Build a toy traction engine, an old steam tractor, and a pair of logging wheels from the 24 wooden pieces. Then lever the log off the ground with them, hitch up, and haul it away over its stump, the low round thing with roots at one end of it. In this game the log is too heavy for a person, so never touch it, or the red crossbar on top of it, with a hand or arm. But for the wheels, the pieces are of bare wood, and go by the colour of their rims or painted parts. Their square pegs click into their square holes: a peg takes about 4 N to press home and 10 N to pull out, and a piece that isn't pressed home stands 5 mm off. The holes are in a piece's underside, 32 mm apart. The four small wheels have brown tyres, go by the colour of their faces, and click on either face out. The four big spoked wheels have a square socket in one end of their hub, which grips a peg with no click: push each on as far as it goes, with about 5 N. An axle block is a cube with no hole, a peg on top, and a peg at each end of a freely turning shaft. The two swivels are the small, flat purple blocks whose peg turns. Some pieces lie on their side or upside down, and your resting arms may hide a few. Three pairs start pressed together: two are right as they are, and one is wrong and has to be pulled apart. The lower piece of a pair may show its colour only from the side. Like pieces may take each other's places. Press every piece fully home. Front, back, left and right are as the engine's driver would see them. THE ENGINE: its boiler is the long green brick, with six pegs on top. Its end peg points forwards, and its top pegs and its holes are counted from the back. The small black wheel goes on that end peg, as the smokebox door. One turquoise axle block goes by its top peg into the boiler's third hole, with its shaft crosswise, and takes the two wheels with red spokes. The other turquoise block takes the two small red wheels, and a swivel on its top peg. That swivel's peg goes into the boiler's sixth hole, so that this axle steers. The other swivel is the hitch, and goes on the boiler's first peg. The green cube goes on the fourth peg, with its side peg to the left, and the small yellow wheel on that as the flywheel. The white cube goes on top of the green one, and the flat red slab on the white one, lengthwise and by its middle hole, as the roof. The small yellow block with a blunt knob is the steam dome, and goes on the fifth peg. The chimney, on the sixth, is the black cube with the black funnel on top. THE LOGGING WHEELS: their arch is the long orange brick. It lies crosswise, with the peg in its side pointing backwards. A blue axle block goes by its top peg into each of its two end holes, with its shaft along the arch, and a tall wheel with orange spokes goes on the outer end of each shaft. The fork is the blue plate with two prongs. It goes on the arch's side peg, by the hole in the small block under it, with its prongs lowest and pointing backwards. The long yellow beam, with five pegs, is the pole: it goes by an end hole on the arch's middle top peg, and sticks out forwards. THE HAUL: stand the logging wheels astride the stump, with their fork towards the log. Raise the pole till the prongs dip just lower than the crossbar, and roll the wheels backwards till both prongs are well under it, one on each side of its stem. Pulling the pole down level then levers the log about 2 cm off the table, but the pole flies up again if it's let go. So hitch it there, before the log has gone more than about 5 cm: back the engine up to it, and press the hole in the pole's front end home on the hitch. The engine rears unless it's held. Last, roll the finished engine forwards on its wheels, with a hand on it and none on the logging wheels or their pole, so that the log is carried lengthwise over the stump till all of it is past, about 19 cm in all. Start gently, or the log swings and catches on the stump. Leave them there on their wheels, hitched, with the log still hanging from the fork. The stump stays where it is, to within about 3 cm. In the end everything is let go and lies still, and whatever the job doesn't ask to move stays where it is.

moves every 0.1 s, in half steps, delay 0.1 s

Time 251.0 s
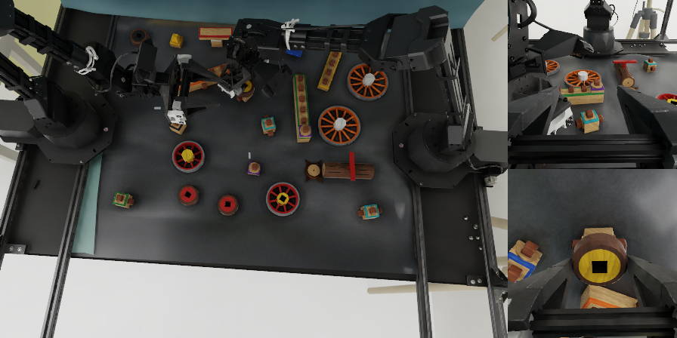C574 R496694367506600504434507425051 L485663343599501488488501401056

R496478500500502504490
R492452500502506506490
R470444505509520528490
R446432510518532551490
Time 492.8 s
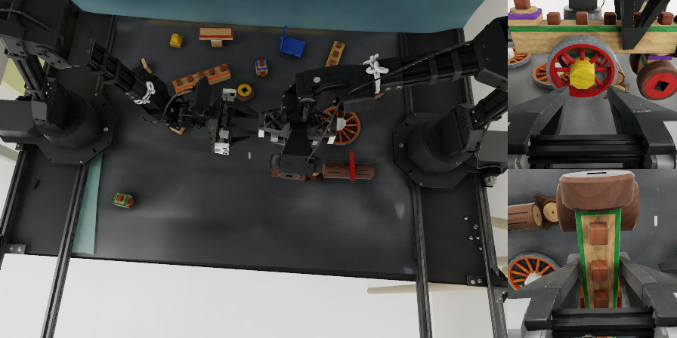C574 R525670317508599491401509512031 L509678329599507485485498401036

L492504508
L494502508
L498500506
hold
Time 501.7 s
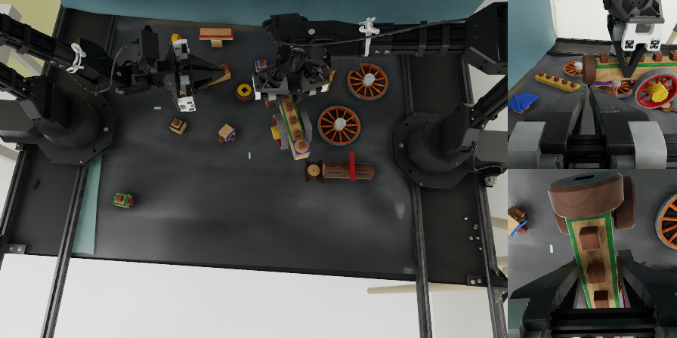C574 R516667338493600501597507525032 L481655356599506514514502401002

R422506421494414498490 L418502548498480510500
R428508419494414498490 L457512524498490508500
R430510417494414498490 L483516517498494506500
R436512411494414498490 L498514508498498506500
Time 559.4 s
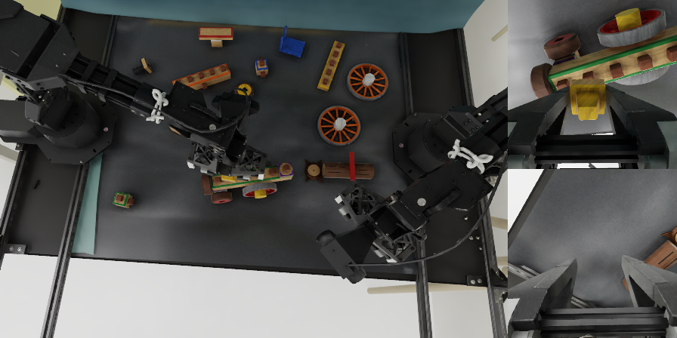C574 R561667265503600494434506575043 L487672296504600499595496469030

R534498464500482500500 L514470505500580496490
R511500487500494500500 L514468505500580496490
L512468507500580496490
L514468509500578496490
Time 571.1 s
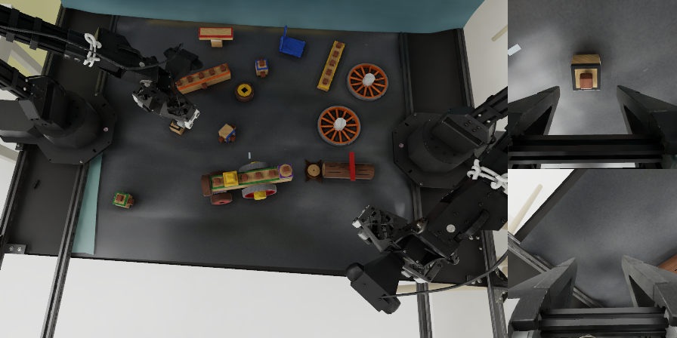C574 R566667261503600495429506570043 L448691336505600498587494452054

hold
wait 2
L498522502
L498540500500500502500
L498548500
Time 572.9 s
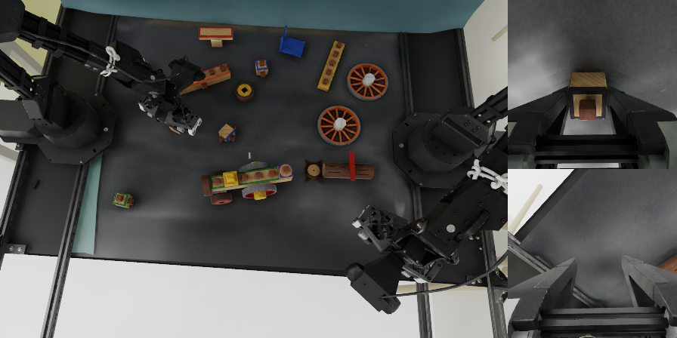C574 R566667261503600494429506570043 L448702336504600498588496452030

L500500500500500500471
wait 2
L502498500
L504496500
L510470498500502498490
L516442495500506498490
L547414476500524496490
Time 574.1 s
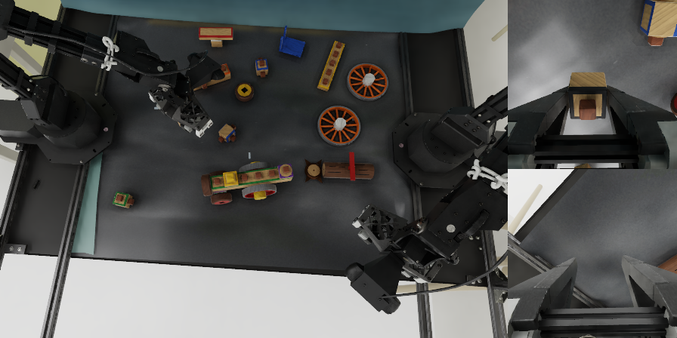C574 R566667261503600494429506570043 L461684329502600497570496429030

L593410388500570498490
L581412378500570498490
L568412369500572496490
L547448380498562496490
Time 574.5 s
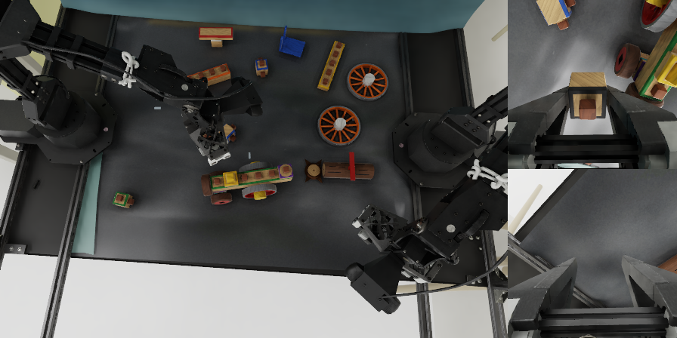C574 R566667261503600494429506570043 L474670311500600496535496406030

L529484393498550496490
L511518429498528496490
L500534458498514496490
L499522478498506496490
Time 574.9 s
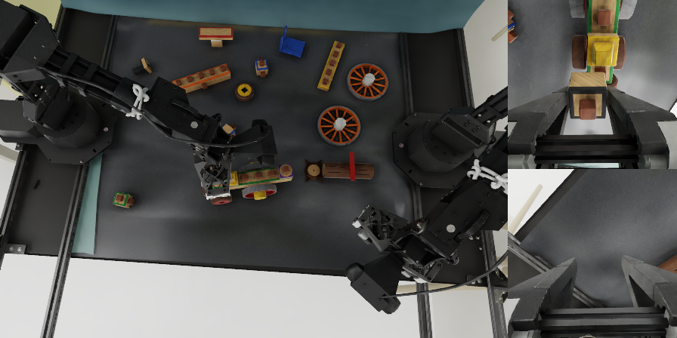C574 R566667261503600494429506570043 L477672299500600496515496401030

L497508486
L499496488
L500494490
L500494490
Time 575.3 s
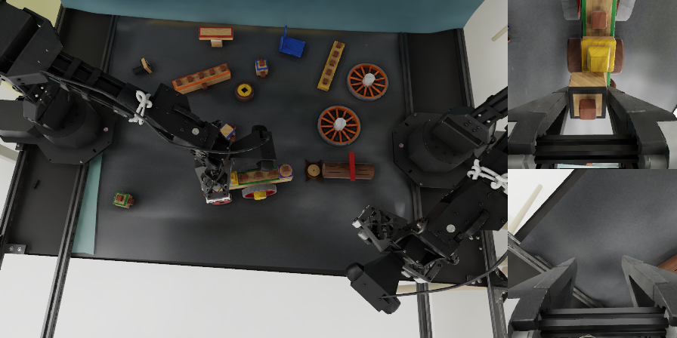C574 R566667261503600495429506570043 L477675299500600496515496401030

L500492490
L500492492
L500492492
L500492496
L502492498
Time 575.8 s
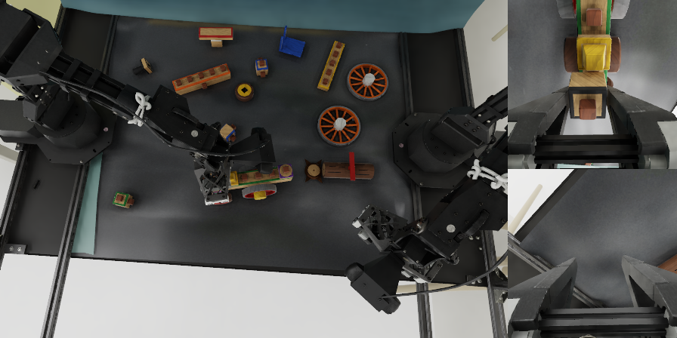C574 R566667261504600495429506570043 L476675298499600495514496401030

L502492500
L502492500
L500494500
L502496500
hold
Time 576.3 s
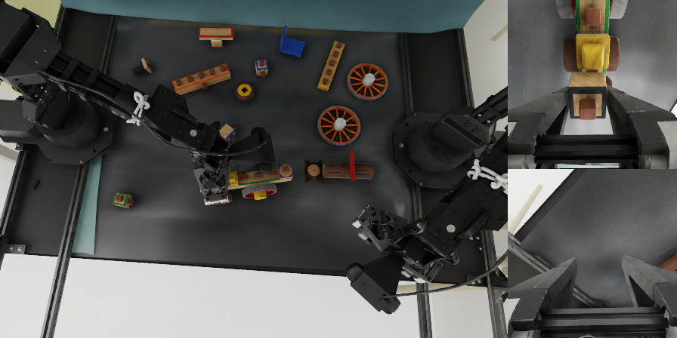C574 R566667261504600495429506570043 L476674298500600495513495401030

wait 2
L496498496502500498490
L492494492
L494504492
L494516496
L498522502
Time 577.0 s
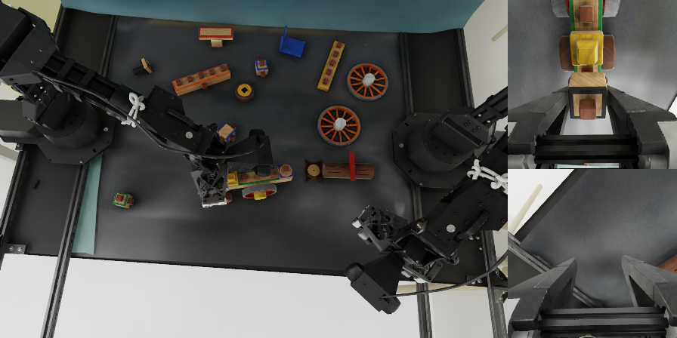C574 R566667261503600495429506570043 L476673296502600495512495401030

L498524504
L498522504
L496520504
L494520504
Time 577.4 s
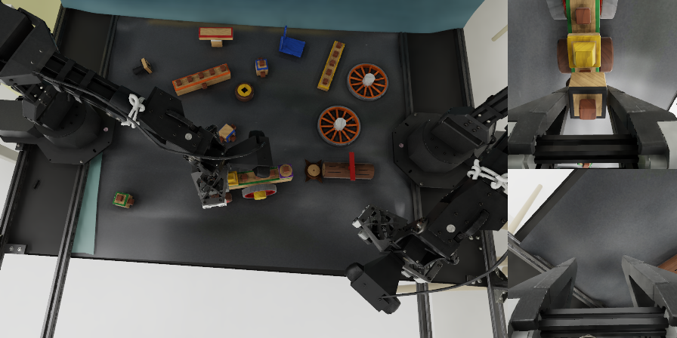C574 R566667261503600495429506570043 L476674296503600495512494401030

L494520504
L494520504
L496514504
L498508504
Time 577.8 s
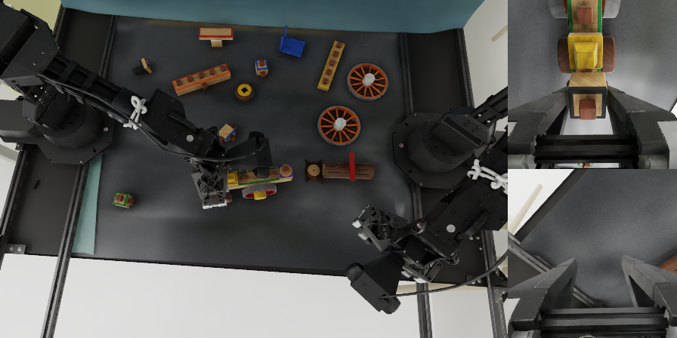C574 R566667261503600495429506570043 L476676296502600496512495401030

L498504502
hold
hold
hold
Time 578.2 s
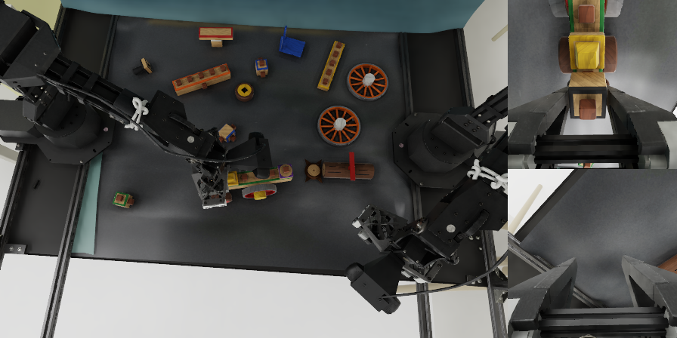C574 R566667261503600495429506570043 L475676296501600496513496401030

hold
L500502502
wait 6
L502500504
L502502508
L502504506
L502504504
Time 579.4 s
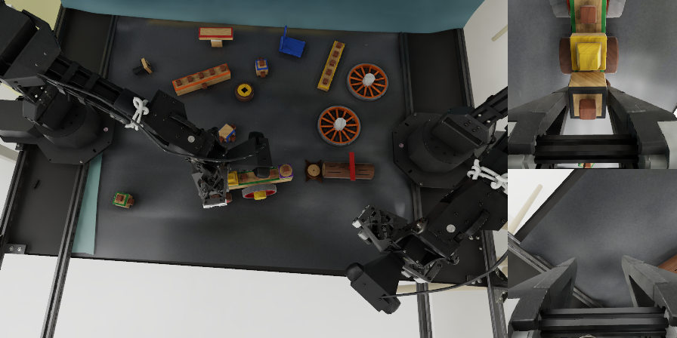C574 R566667261503600495429506570043 L476677297501600496513496401030

L502504502
L502504500
L500504502
L500504502
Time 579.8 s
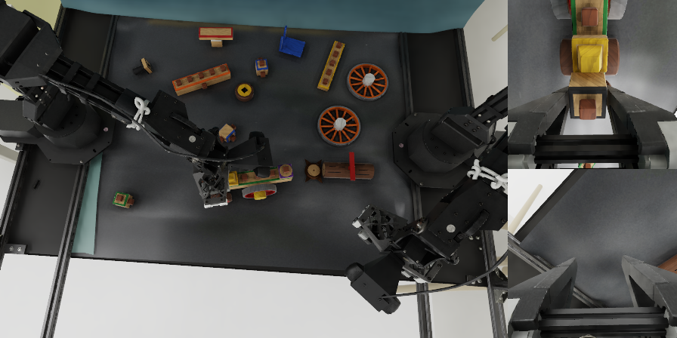C574 R566667261503600495429506570043 L476677297501600496513496401030

L502506500
L502508502
L502508502
L502512502
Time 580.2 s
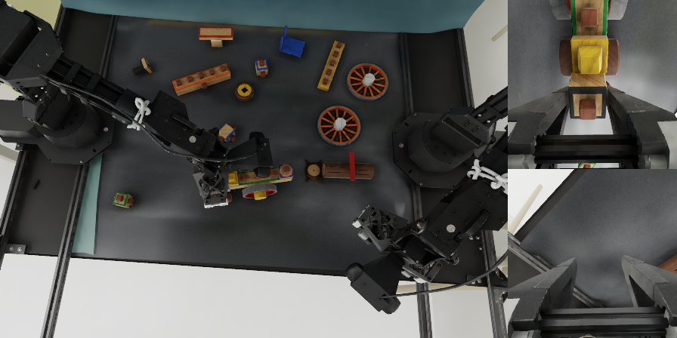C574 R566667261503600495429506570043 L476677297502600496513496401030

L500516500
L498520498
L494526496
L492528496
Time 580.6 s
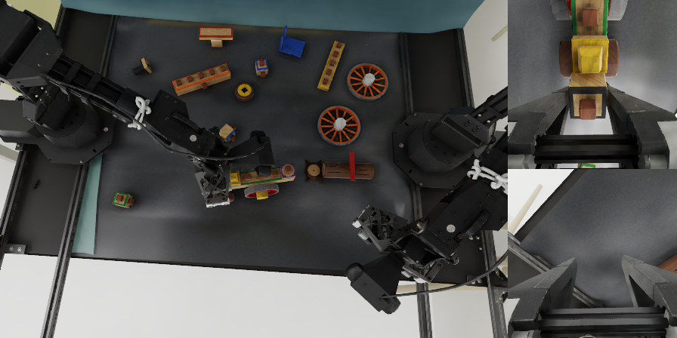C574 R566667261503600495429506570043 L477678297504600495513495401030

L492530494
L490536494502500504490
L486536495502500506490
L484534495502500508490
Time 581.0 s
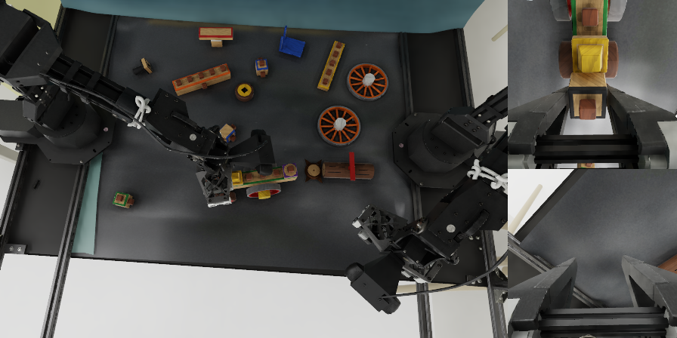C574 R566667261503600495429506570043 L479678297506600495514494401030

L482536495502502510490
L482536495502502510490
L482528495502502510490
L482520497502502510490
L482512495502502510490
L484508495502502508490
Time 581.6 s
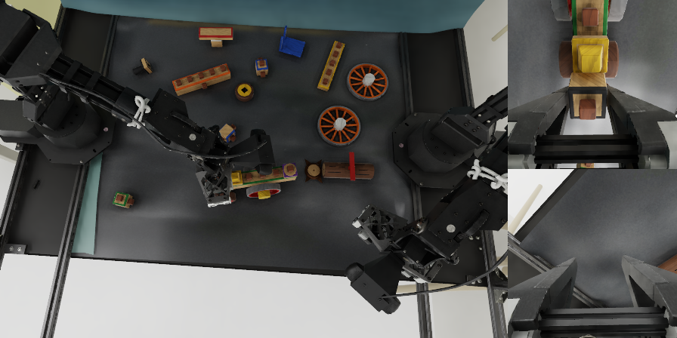C574 R566667261503600495429506570043 L478678297505600495514494401030

L486508495502502508490
L490510494502502506490
L492510494
L494510494
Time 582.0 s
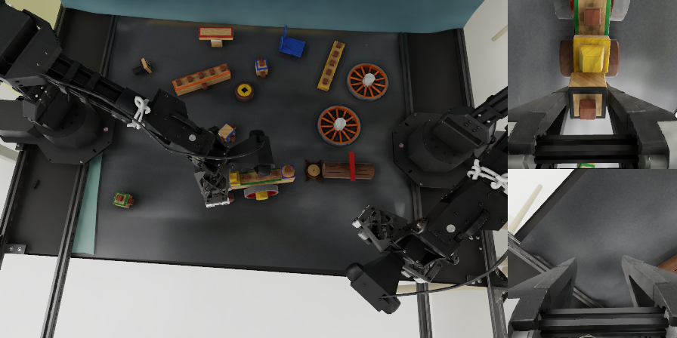C574 R566667261503600495429506570043 L477678297504600495514495401030

L494508494
L494508494
L494510492
L494510492
L494508494
L494510494
L494510494
L494508494
L494508494
L494498494
L494482494
L496484496
L504486494
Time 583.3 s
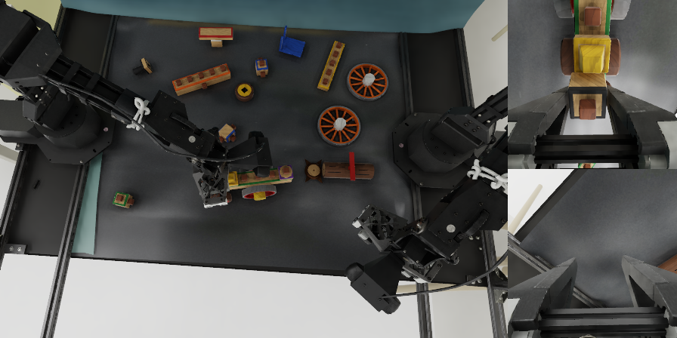C574 R566667261503600495429506570043 L475677297500600497514497401030

L508480492500502498490
L510474490500504498490
L508478490
L508484492
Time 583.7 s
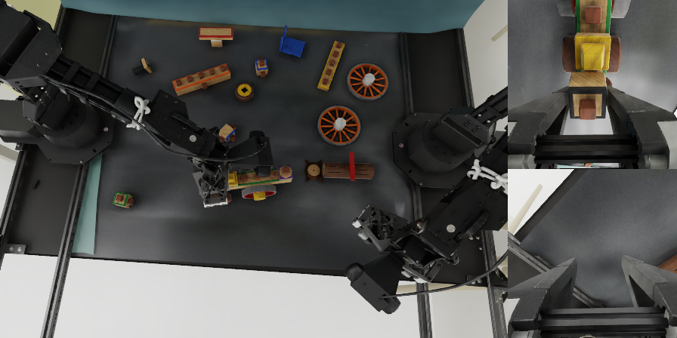C574 R566667261503600495429506570043 L476675297500600497514497401030

L506488492
L506488492
L504490492
L504490492
L504492494
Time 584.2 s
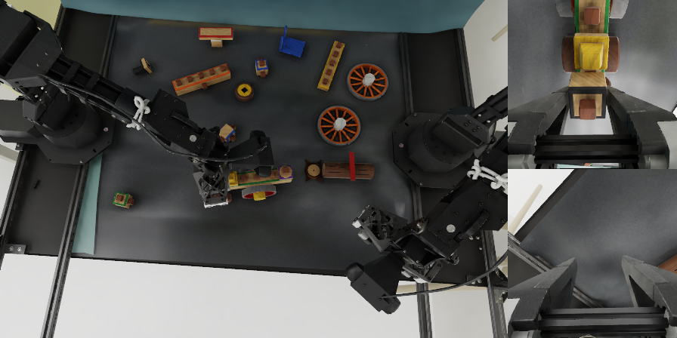C574 R566667261503600495429506570043 L476675297500600497513497401031

L504494496
L502494498
hold
hold
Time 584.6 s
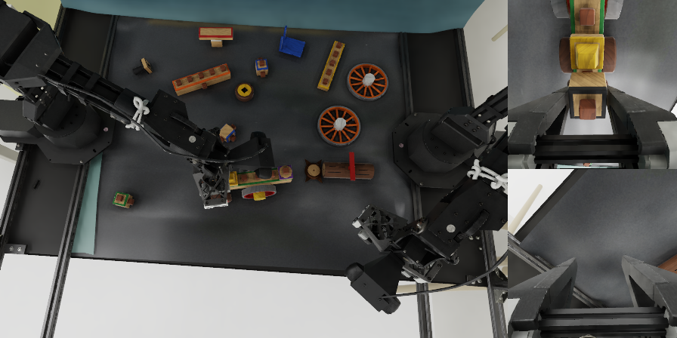C574 R566667261503600495429506570043 L476674296501600497513497401031

hold
L496494502
L490492506
L492500504
L494510504
L496518502
L496518502
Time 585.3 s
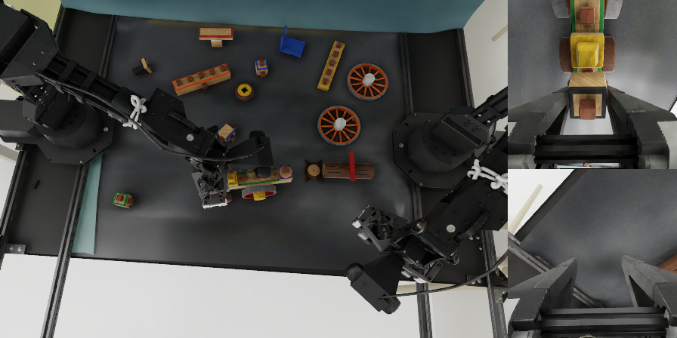C574 R566667261503600495429506570043 L476674296502600496512496401031

L494518502
L494516504
L494514504
L494512504
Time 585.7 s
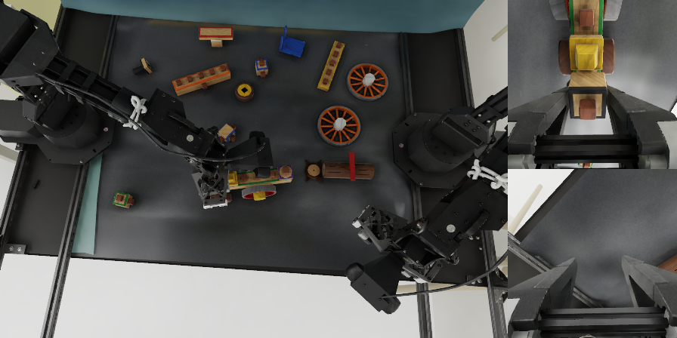C574 R566667261503600495429506570043 L476675296502600496512496401031

L494512502
L492512502
L494512502
L496508502
L500504502
hold
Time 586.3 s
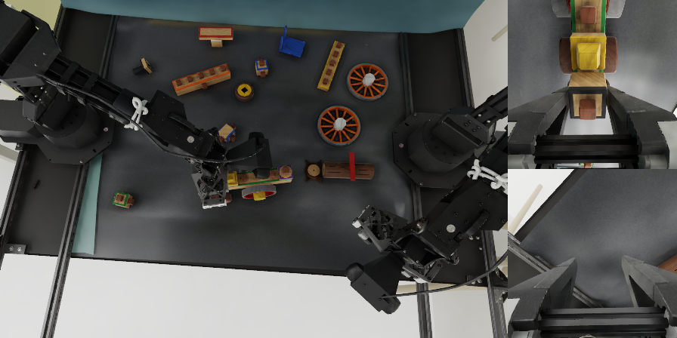C574 R566667261503600495429506570043 L475676297501600496512496401031

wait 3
L500502500
hold
L500506500
L500504498
L500504500
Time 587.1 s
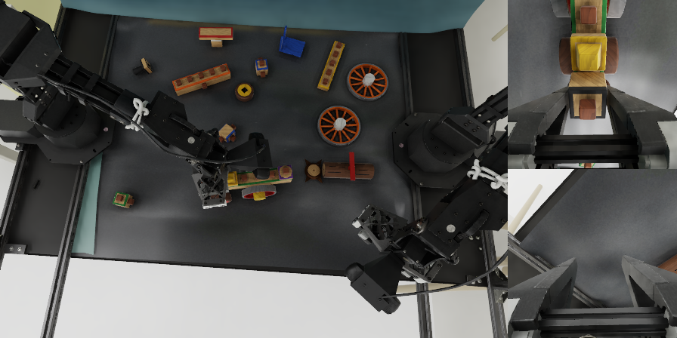C574 R566667261503600495429506570043 L475677297501600496512496401031

L500506500
L500504500
L500506498
L502506498
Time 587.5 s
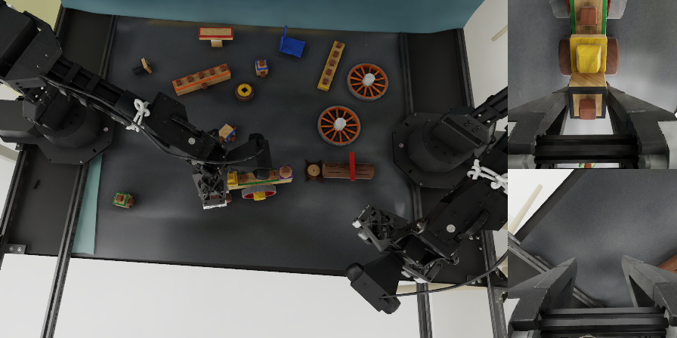C574 R566667261503600495429506570043 L476677297501600497512496401031

L502506498
L500506500
L500508500
L500506500
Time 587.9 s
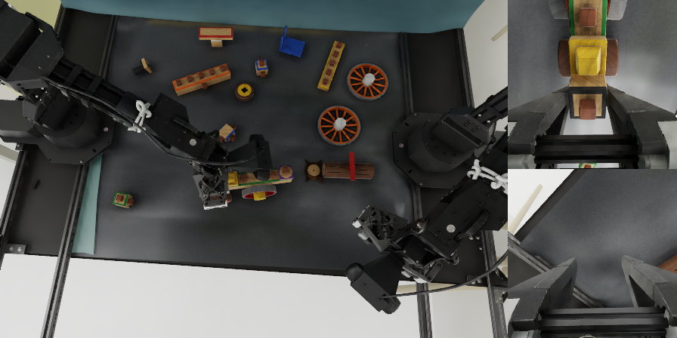C574 R566667261503600495429506570043 L476679297501600497512496401031

hold
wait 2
L500506500
L500512500
L500516500
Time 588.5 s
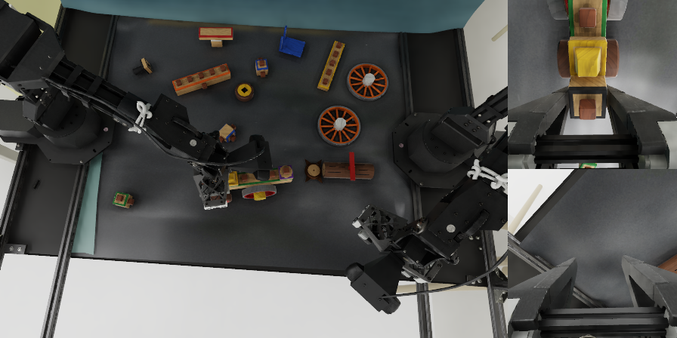C574 R566667261503600495429506570043 L476679297501600497512496401031

L500516500
L498518500
L498518500
L498518500
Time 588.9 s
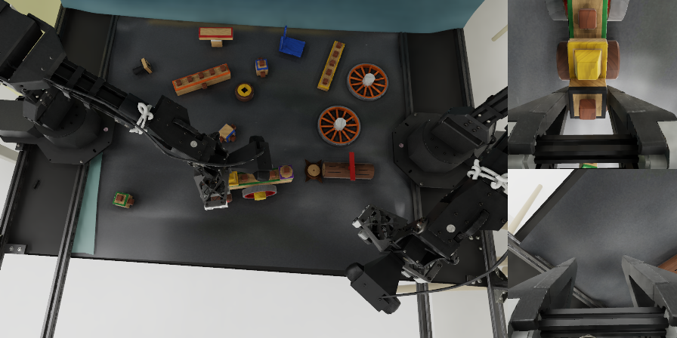C574 R566667261503600495429506570043 L476680297502600497512496401031

L498516498
L494516498
L494518498
L494508500
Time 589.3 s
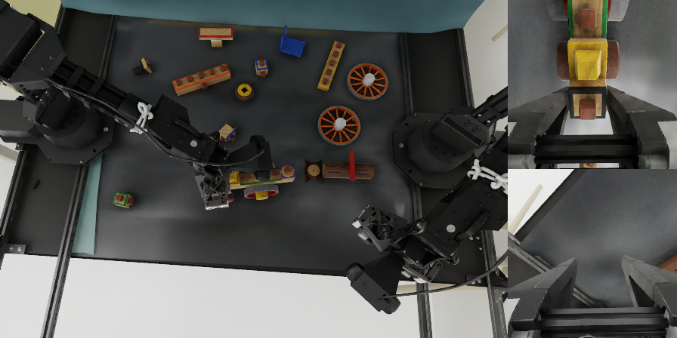C574 R566667261503600495429506570043 L477680297503600496512496401031

L494500498
L492494498
L494488498
L498490498
L502490498
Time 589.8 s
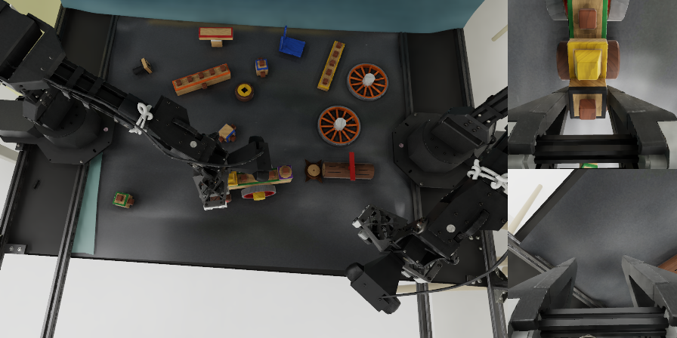C574 R566667261503600495429506570043 L475680297501600497512497401031

L504490498
L504492498
L504492500
L504490498
L504490498
L504492498
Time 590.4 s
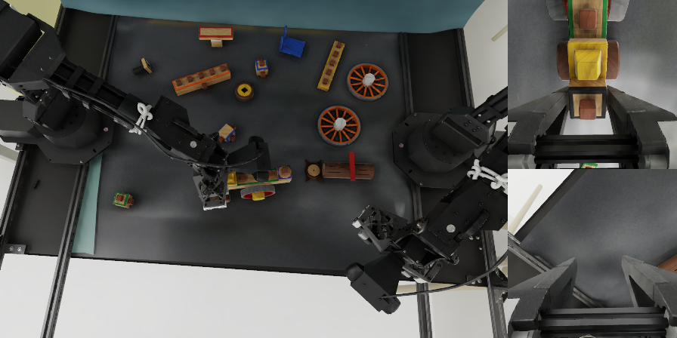C574 R566667261503600495429506570043 L475680297500600497512497401031

L504494498
L504494498
L504496500
L504496500
L502496500
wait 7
L500504500
L500508500
L500510500500502500514
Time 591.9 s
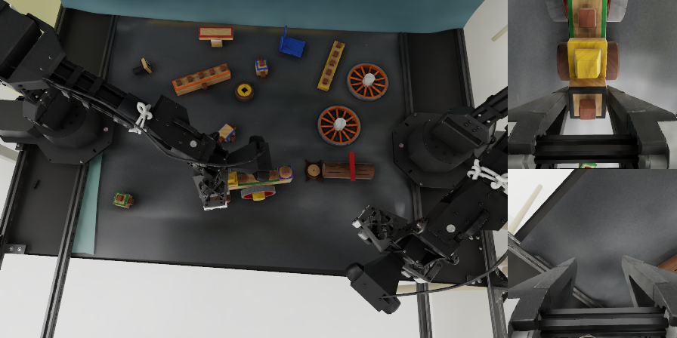C574 R566667261503600495429506570043 L476679296501600496512496401031

L496508502502502502513
L494508504502502504511
L494510502
L494508502
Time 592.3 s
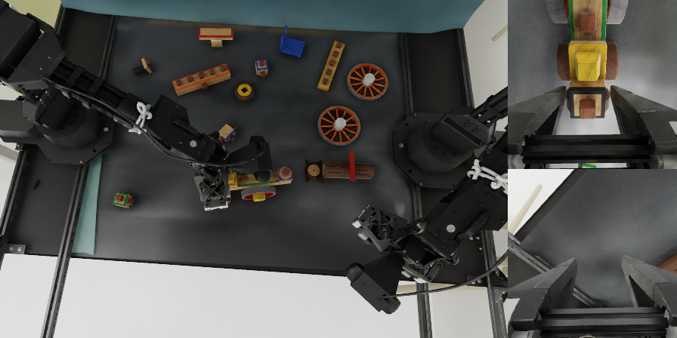C574 R566667261503600495429506570043 L476679296502600496512496401042

L496508502
L496508502
L496508502
L498508500
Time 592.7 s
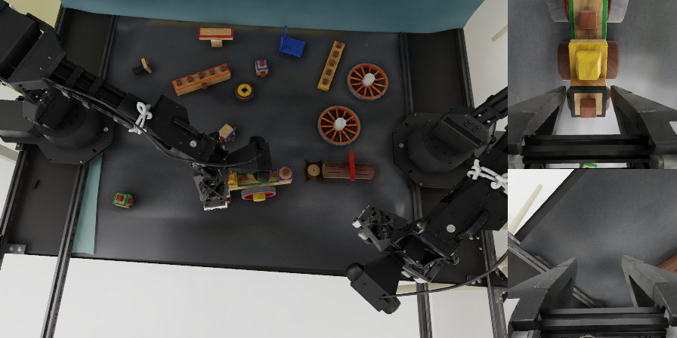C574 R566667261503600495429506570043 L476679296501600496511496401042

L498482500
L498454500
L502432510500498500500
L503418522
L505430572496496494513
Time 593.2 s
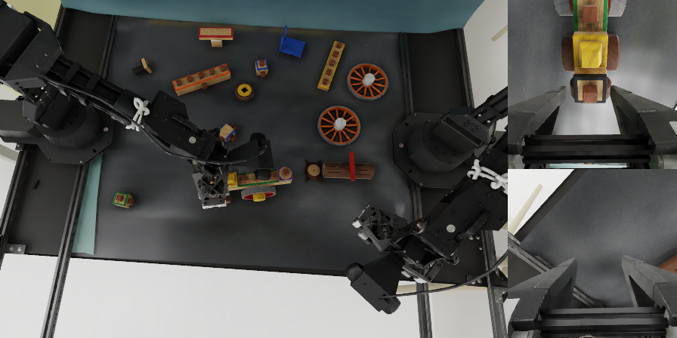C574 R566667261503600495429506570043 L475671297499600498511498401042

L505446618494494494513
L497474652494490494508
L485494663494490496500
L471506655494490494500
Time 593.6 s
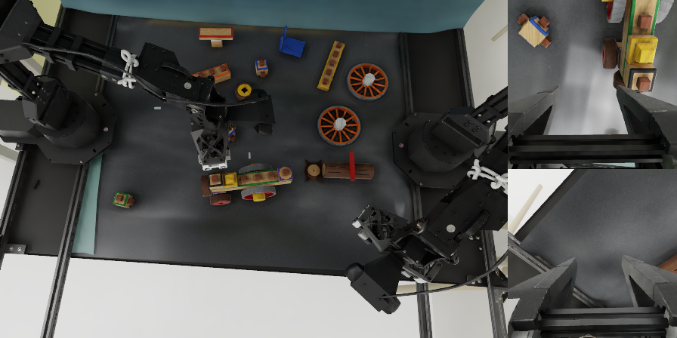C574 R566667261503600495429506570043 L476665320502600494512493401055

L459510652494490492500
L444512645496490492500
L434516641498490492500
L420520632498488492500
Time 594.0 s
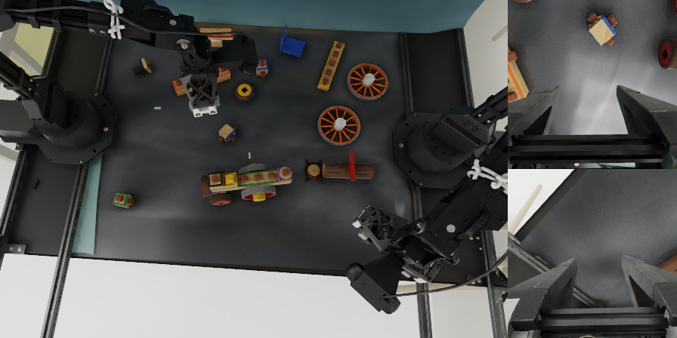C574 R566667261503600495429506570043 L468667346507599491516490402055

L412524628500488492500
L399526617502486490500
L391530607502486490500
L378532593504486490500
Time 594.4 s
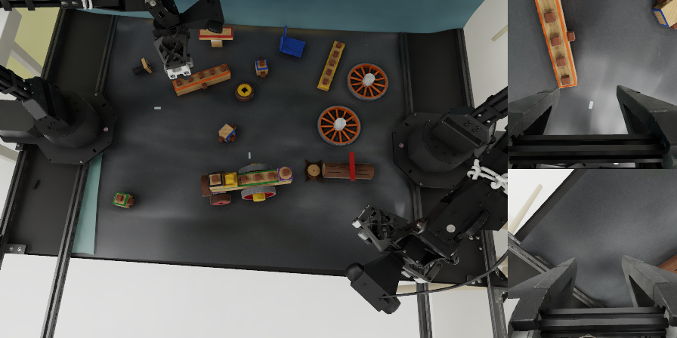C574 R566667261503600495429506570043 L452670368514599493520490403055

L369538582504486492500
L363544564508484492500
L360548550508482494500
L383568533508484496500
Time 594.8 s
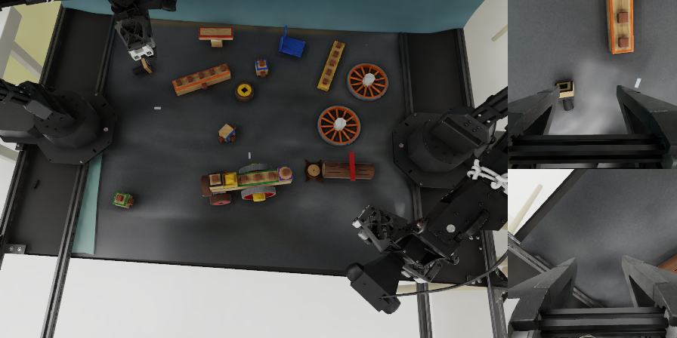C574 R566667261503600495429506570043 L429676381520598499526494404055

L407586522506484496500
L452586508502490498500
L482580499498494500500
L498554494
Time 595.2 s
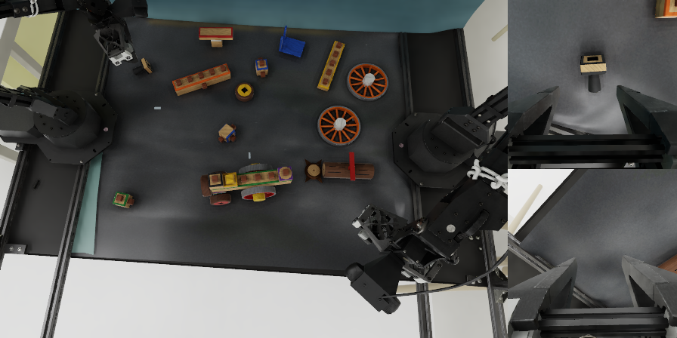C574 R566667261503600495429506570043 L418688385522597505531498405055

L500532492
L500518490
L499514488
L497514488494498502500
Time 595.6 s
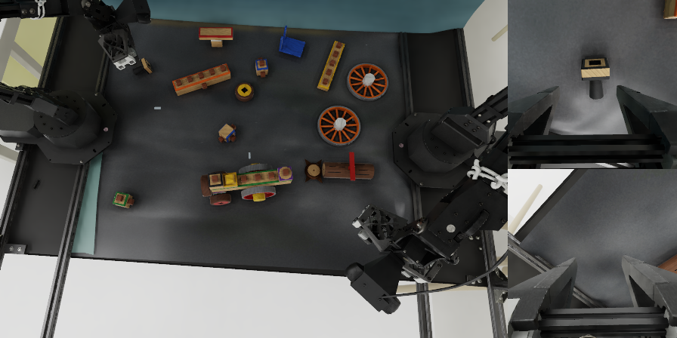C574 R566667261503600495429506570043 L418690385522597505531498405055

L499512488
L500510492
L498508494
L498504498
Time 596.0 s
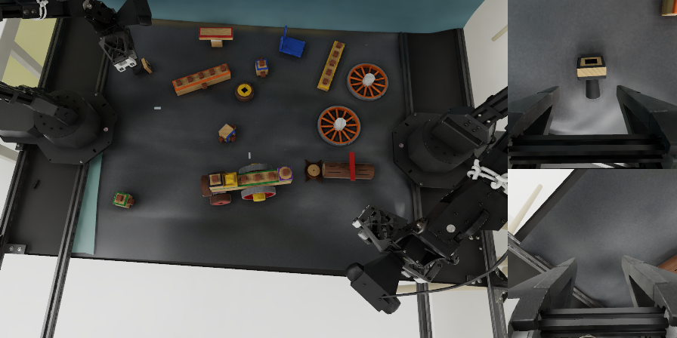C574 R566667261503600495429506570043 L418692384522598503531496405055

hold
hold
hold
hold
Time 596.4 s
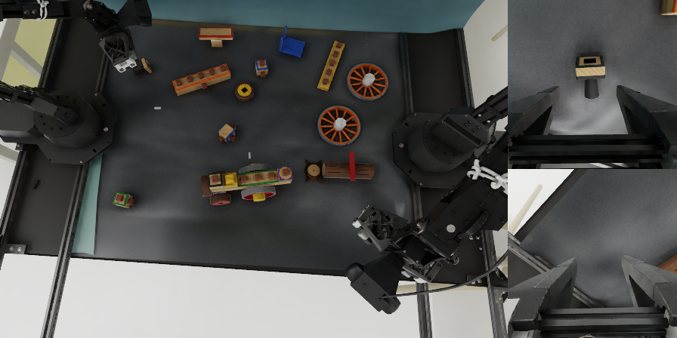C574 R566667261503600495429506570043 L418692384521598503532496405055

L504518498500496500500
L510538496500490500500
L512548497500492500500
L512546499
L508536504
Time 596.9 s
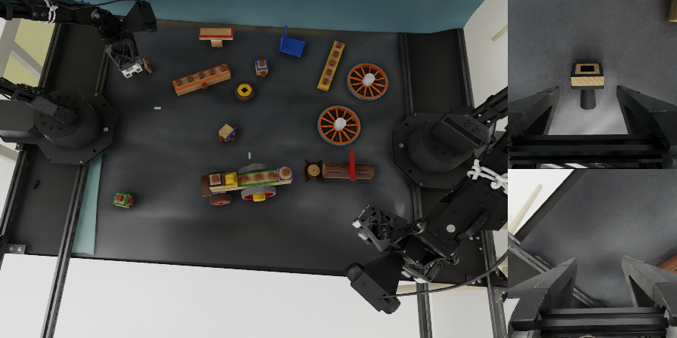C574 R566667261503600495429506570043 L419699383521598504536496407055

L506528502
L504516500
L500508500
hold
